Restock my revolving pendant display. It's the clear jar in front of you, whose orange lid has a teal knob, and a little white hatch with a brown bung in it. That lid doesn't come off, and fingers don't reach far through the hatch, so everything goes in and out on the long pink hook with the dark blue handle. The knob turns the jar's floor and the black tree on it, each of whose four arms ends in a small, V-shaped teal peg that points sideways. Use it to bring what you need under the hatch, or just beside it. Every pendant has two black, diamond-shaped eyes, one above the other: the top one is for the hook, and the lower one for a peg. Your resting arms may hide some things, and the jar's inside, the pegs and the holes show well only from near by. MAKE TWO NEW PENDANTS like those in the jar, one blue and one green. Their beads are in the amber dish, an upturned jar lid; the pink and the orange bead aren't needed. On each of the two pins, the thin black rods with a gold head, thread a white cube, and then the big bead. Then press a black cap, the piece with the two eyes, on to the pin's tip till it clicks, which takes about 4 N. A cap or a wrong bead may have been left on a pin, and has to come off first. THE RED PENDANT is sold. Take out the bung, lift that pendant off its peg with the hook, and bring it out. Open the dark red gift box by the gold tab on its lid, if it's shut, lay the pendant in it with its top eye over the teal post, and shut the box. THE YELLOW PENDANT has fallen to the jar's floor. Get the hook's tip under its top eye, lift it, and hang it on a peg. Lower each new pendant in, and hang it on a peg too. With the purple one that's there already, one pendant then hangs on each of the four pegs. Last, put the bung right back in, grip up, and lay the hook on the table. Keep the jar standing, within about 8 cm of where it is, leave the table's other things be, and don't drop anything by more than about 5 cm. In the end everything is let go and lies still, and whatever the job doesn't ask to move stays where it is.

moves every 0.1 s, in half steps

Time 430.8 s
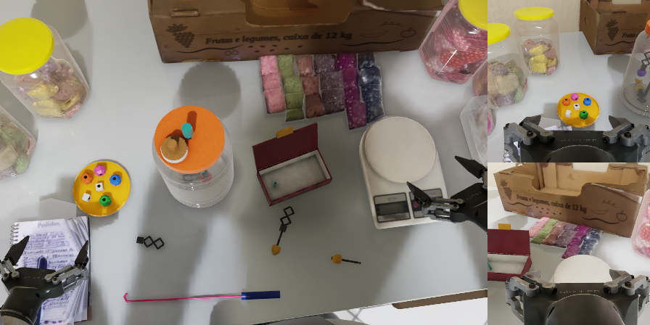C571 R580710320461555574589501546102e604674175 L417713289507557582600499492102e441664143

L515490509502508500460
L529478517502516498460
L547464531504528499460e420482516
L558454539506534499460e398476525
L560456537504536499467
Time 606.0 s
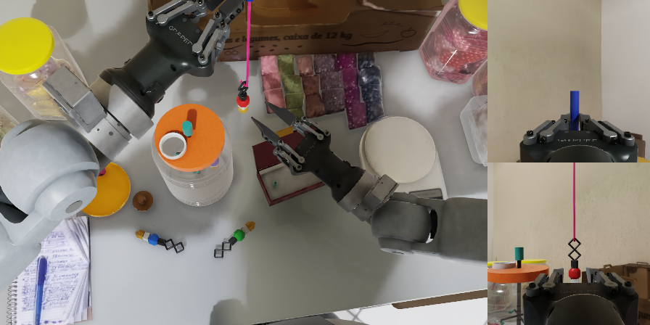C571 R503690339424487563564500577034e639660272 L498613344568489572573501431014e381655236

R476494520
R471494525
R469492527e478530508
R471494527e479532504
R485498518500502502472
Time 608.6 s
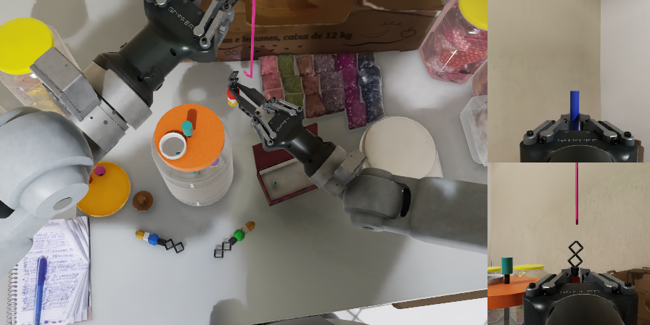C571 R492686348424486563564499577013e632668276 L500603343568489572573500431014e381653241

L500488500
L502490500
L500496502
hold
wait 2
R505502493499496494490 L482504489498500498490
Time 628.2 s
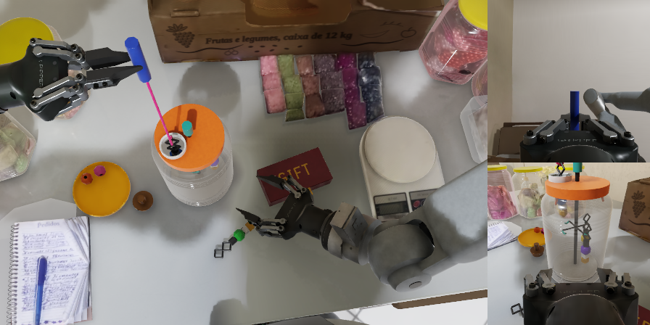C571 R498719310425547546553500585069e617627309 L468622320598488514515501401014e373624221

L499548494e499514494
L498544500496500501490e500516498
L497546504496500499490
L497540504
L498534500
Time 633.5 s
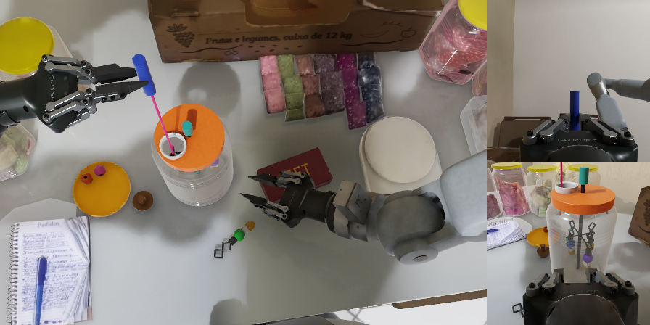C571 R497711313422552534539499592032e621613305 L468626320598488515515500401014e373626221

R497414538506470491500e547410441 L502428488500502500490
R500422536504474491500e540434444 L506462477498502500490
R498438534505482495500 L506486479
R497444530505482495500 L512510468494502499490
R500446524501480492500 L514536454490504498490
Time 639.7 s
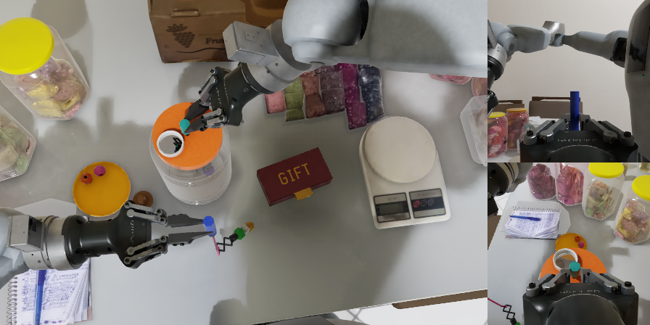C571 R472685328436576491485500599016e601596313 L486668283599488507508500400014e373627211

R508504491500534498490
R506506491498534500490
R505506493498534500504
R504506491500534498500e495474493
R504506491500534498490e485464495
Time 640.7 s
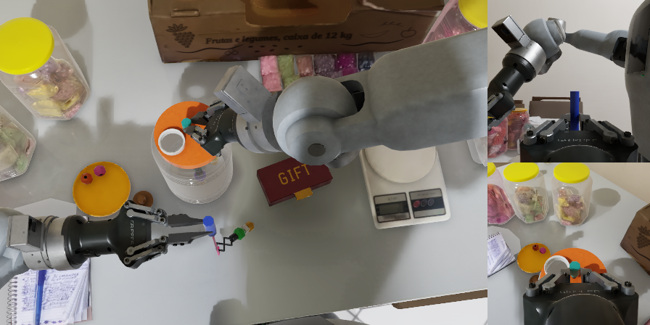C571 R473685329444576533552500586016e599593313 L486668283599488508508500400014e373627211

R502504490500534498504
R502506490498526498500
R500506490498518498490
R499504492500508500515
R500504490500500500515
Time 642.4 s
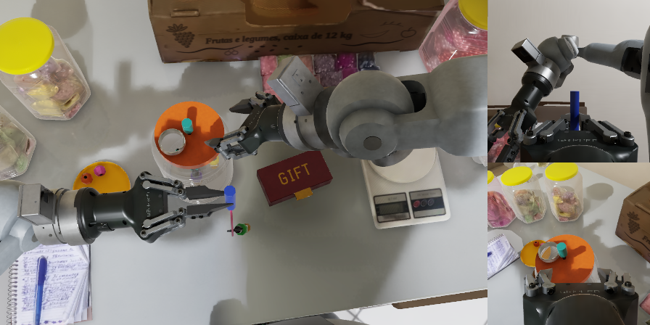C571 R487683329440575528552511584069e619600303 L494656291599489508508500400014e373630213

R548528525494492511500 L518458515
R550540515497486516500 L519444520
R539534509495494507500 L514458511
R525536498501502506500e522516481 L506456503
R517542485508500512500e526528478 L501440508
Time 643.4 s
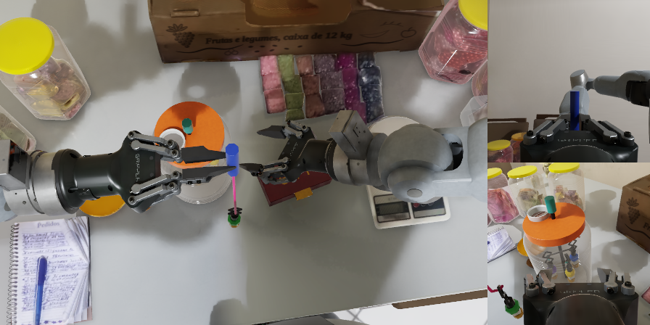C571 R498702325427560533547509588069e634618293 L494631295599488508508500400014e373627212

R500552455515510509500 L483442495
R498562443511508508500e492570509 L480440497
R498564441509508508500e488578510 L480444497
R497560449513510508500 L478442498
R498564445511508508500 L475444502
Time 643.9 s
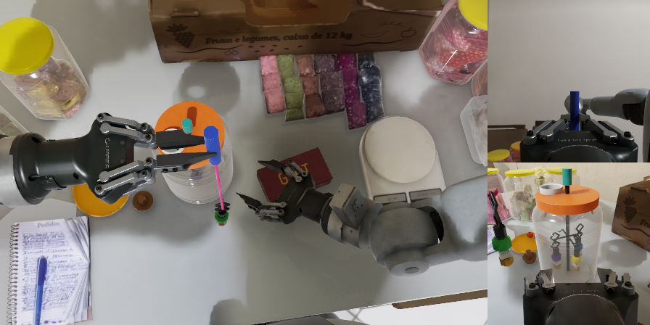C571 R498715315427548548555500584069e631633296 L489616294599488507507500400014e373625208

R500542464503504505500 L473442505
R502520486 L470436511
L476452510
L475456518
L467450525500502500490
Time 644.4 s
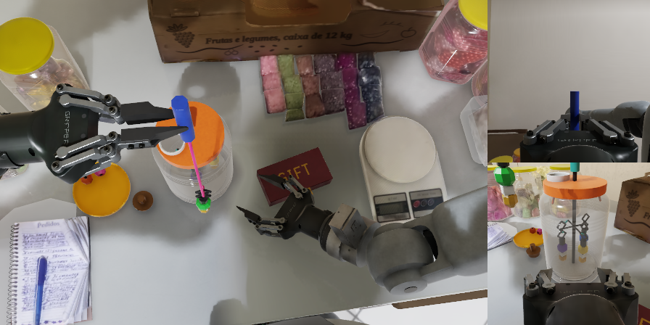C571 R498719311427547549556500583069e629639297 L483603296599489507507500400014e373625208

L476462520
L474468530
L468466541
L473472536e501526541
L472480542e502532547
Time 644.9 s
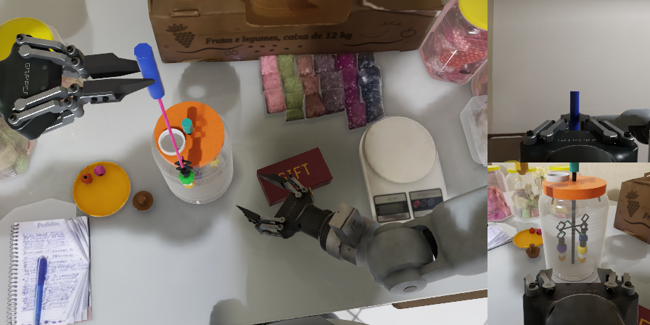C571 R498719312427547549556500583069e629639297 L477596303599489506507501400014e373629217

L471484550498502498490
L474484544
L477488537
L480492533
L482494533
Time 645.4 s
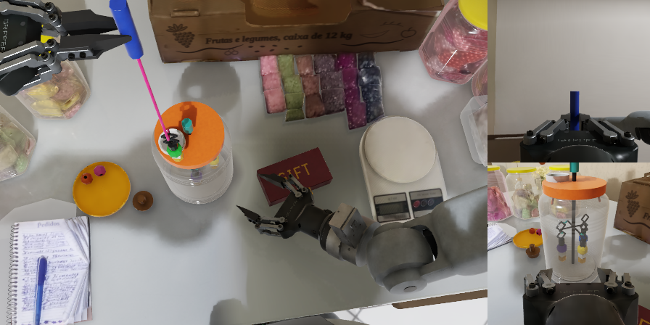C571 R498719312427547549556500583069e629639297 L471593313599488506506500400014e374633227

L485496528
L490498523
L493500517
L493500515
L494500513
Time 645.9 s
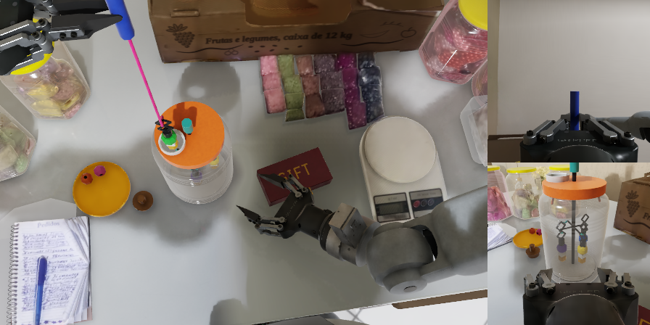C571 R498719312427547549556500583069e629639297 L469593317599488506506500400014e374635232

L494500513
L494500513
L496500513
L497500508
hold
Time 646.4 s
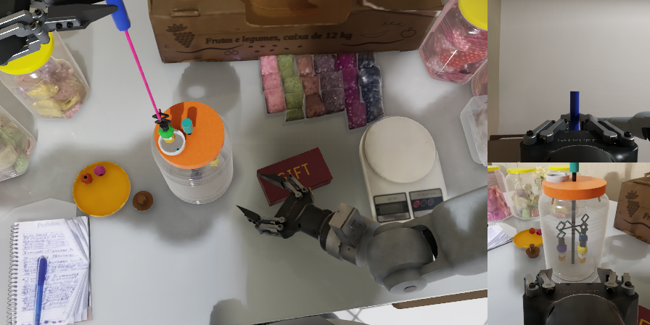C571 R498719312427547549556500583069e629639297 L468593319599488506506500400014e375635234

hold
hold
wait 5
L500504502
L500508502
L499514504
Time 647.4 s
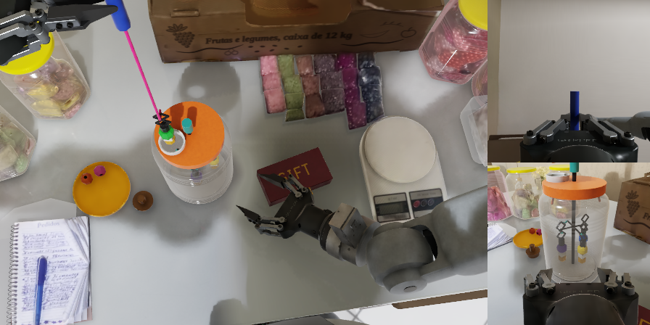C571 R498719312427547549556500583069e629639297 L468594320599488506506500400014e375635234

L499518506
L499522508
L499522506
L499540504
L500556502
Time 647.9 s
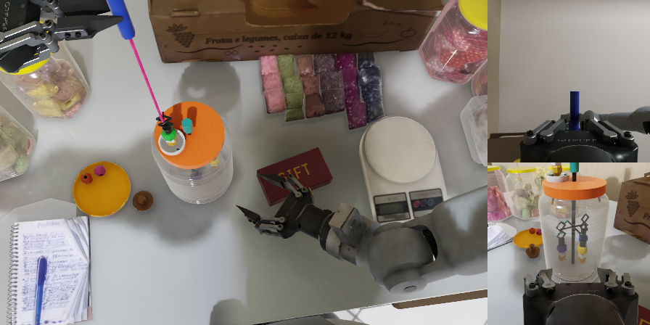C571 R498719312427547549556500583069e629639297 L468601321599488506506500400014e375637233

L500566500
L501562496
L501564496
L501566496
L499570496e502520488
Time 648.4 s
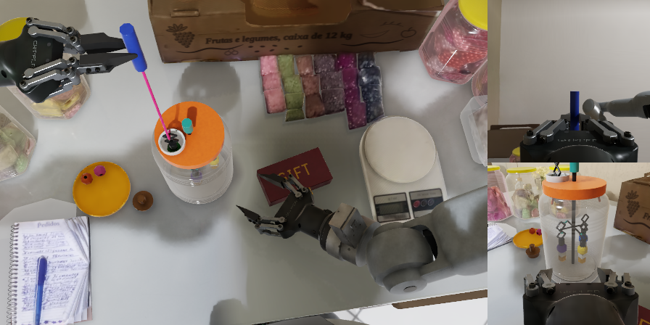C571 R498719312427547549556500583069e629639297 L468618321599488506506500400014e375639229

L499572494e502522488
L501542496
L501540496
L501548496
L500542498
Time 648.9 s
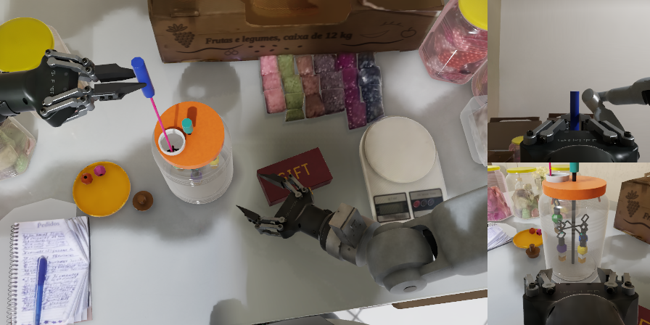C571 R498719312427547549556500583069e629639297 L468631320599488506506500400014e375642227

L498532500
L498534502
L500536502
L500526502
L498520502
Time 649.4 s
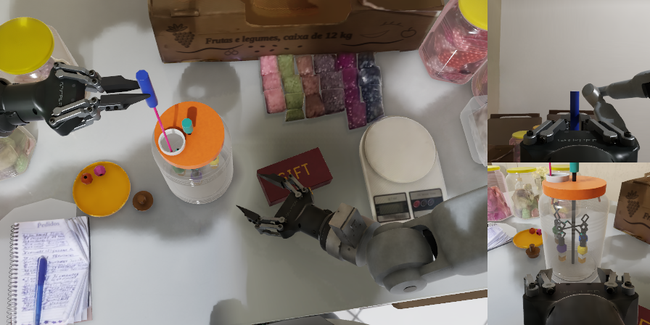C571 R498719312427547549556500583069e629639297 L467638320599488506506500400014e375644227

L497518504
L497516504
L497514504
L498512502
L498512502
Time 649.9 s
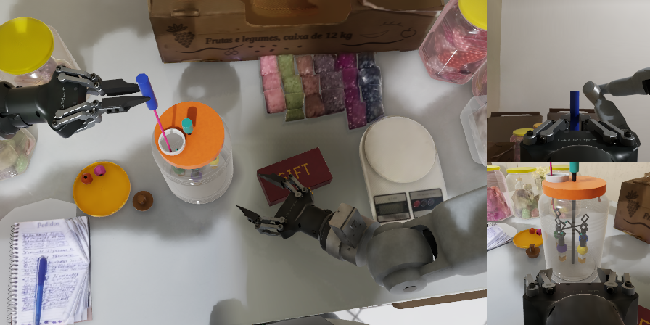C571 R498719312427547549556500583069e629639297 L467642321599488506506500400014e376645228

L498514502
L498510502
L498504502
hold
hold
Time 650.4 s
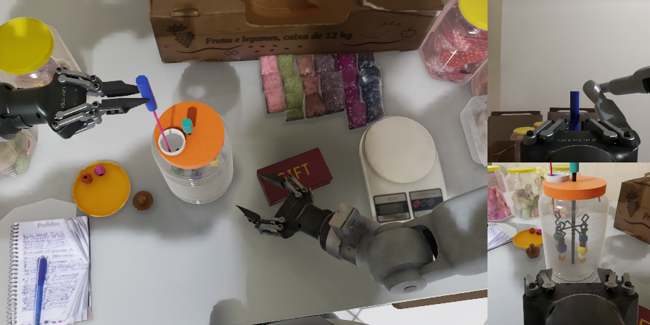C571 R498719312427547549556500583069e629639297 L466643321599488506506500400014e376645229

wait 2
L501500504
L503500509
L501500514
L501500518
L499504518
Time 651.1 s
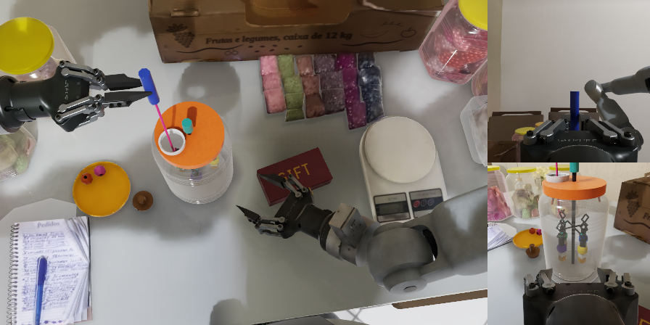C571 R498719312427547549556500583069e629639297 L467643324599488506506500400014e377647231

L498506514
L499514508
L500520502
L499518496
L499514492
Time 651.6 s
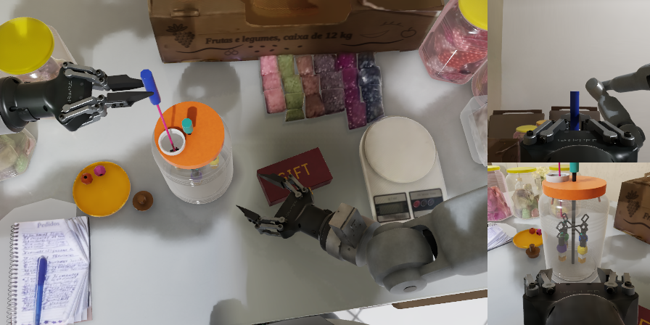C571 R498719312427547549556500583069e629639297 L467647325599488506506500400014e377648232

L500508486
L500504480
L503480482
L504458489
L505442493
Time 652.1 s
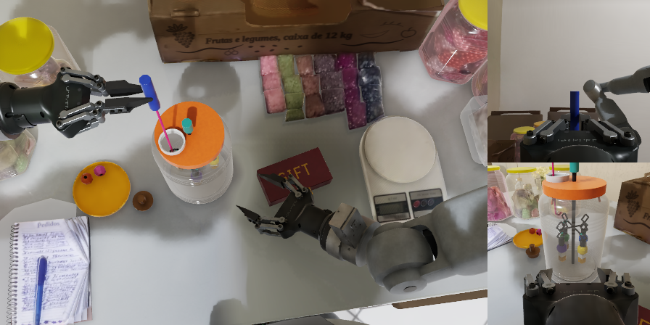C571 R498719312427547549556500583069e629639297 L467642322599488506506500400014e376646229

L505440495
L503464494
L501488496
hold
hold
R511494504502492500500 L500476500
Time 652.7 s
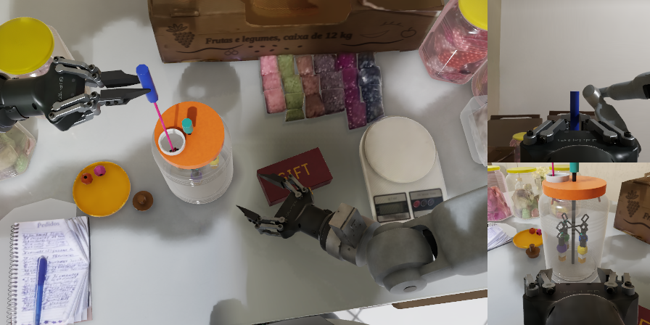C571 R498718311426547548554500584069e630638296 L468636321599488506506500400014e376644229

R521486510502486502500 L500454500
R535482522502484502500 L498432500
R538478525504482503500 L500428500
R538480527504484501500 L500432500
R542476528504480503500 L504454489503502507490
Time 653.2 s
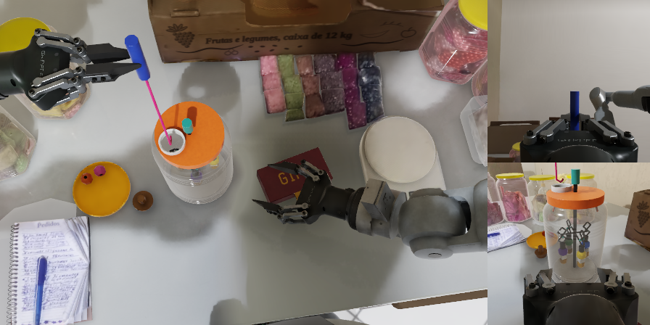C571 R504713314417544534538501593069e640627285 L468621321599489506506500400014e375641229

R547470531504476503500e545474429 L507472481501502514490
R552472538504478503500e538484436 L513510470500504522490
R546472537504480503500 L519544461499504528490
R535480531504486503500 L518546467498504522490
R519490522504494501500 L516544466498504522490
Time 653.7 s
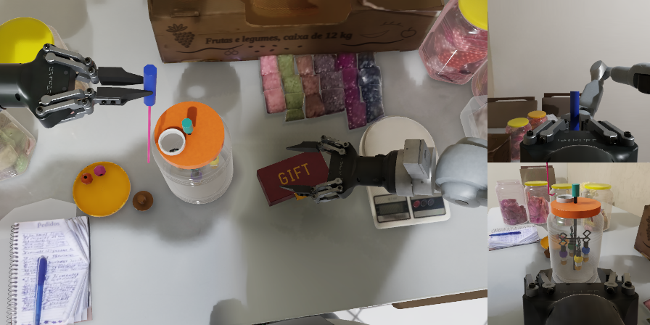C571 R514707319410541518519500598069e647623274 L471627314600509503503500400014e374637226

R506498509 L519556463497504528490
L516544466498504522490
L516544464498504522490
L517556462497504528490
L518544467498504522490
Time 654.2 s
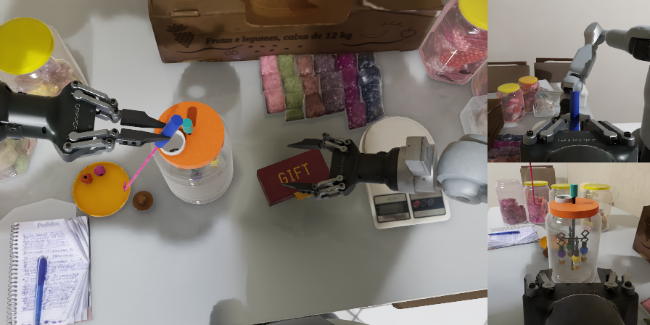C571 R514707320410541518519500598069e647623274 L475640306595531500501498400014e373634223

L518546467498504522490
L516558464497504526490
L518546467498504522490
L518548469498504522490
L520556467500502524490
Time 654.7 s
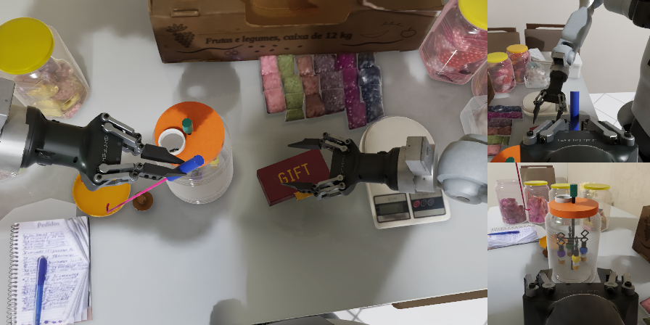C571 R514707320411541518519500598069e647623274 L479654298586551497499496400014e373633223

L520550469500504520490
L520552467498504520490
L522558469498502524490
L522554467498504522490
L524554470500504520490
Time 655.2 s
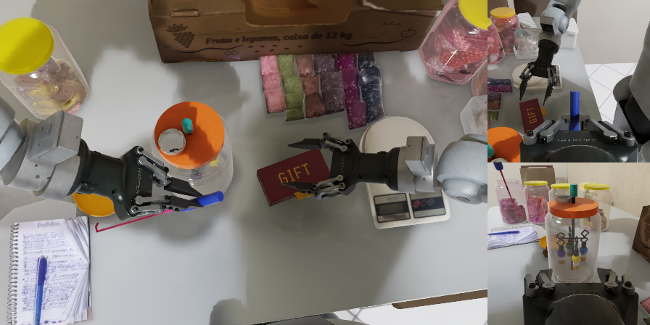C571 R514707320411541518519500598069e647623274 L483669291574567496499494400014e373633226

L523560472500502520490
L523554472499504518490
L521556473499504518490
L523562476498502520490
L519560471498502520490
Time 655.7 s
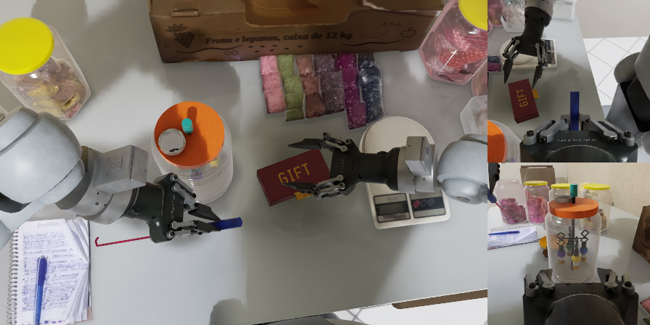C571 R514707320411541518519500598069e647623274 L488684286562579495499494400014e374626233

L517564473500502522490e512400549
L519566473498502522490
L517564475498502520490
L516566476500502520490
L518566477500500520490e553422589
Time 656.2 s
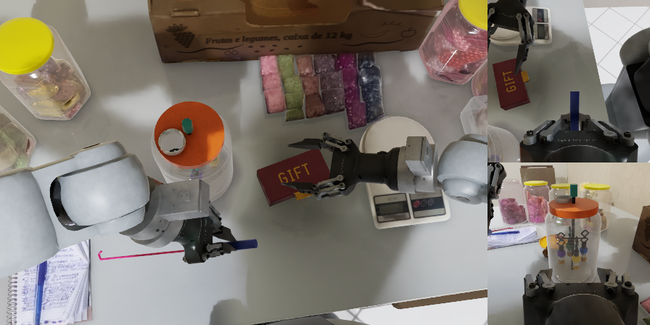C571 R514707320411541518519500598069e647623274 L494700281546588495501494400014e382605250

L517566475498500520490
L516566476498502520490
L518568477498502520490e583462602
L518568477499502518490
L518566481501500518490
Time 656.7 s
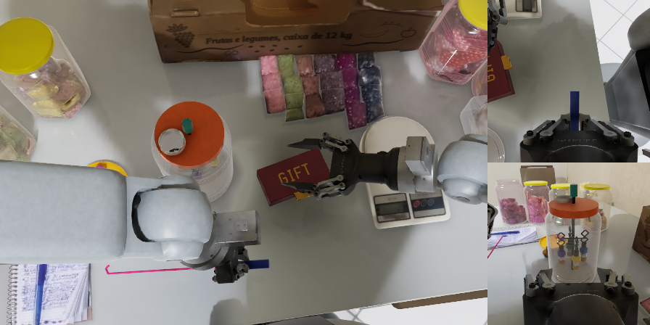C571 R514707320411541518519500598069e647623274 L499717276531595495503494400014e401596275

L520566481501500518490e607496594
L519566483501502518490e613504587
L516566489499500516490
L516562491500500514490
L511550494500500510490e582512543
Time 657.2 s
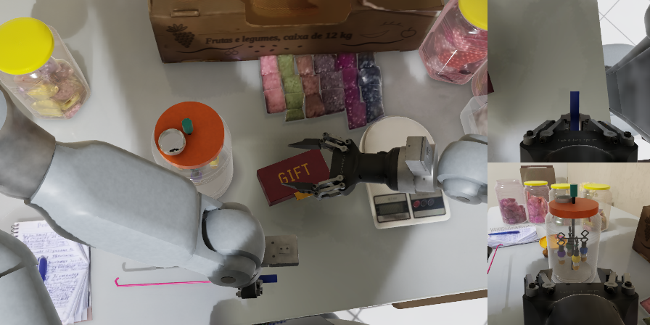C571 R514707320411541518519500598069e647623274 L503733271517598494504494400014e424600294

L509540497e568494526
L499534506
L499528506
L502516502e537488509
L500514502e541482507
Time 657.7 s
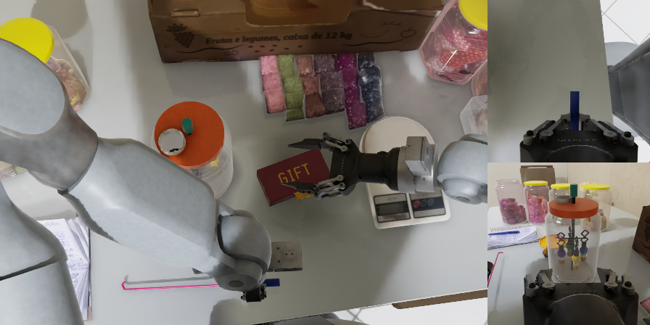C571 R514707320411541518519500598069e647623274 L504740271516599494504494400014e434599298

L497514506
L497516504
L502514502
L502514500
L502514502
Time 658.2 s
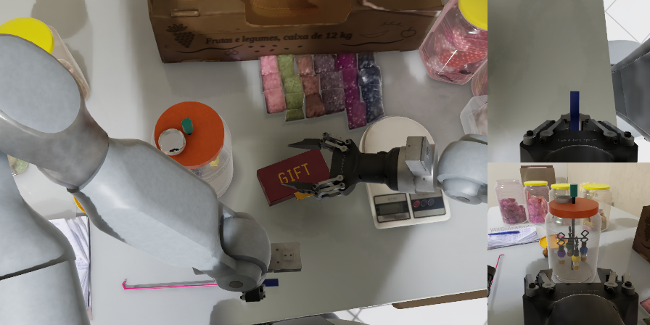C571 R514707320411541518519500598069e647623274 L504744271515599494503494400014e437600299

L500514502
L500508502
hold
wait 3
L502500502500500502515
L502500502500500502515
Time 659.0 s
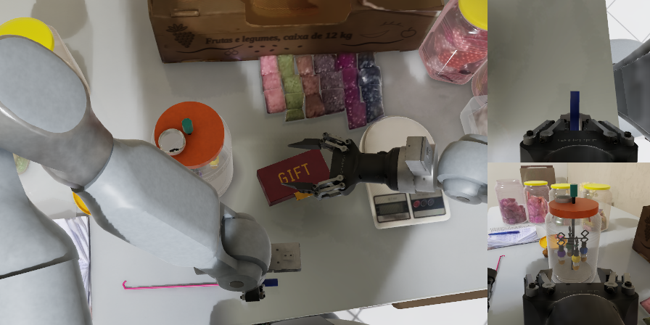C571 R514707320411541518519500598069e647623274 L504745271515599495504494400019e438601299

L502500500500500500512
hold
hold
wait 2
L496482499
L494466501
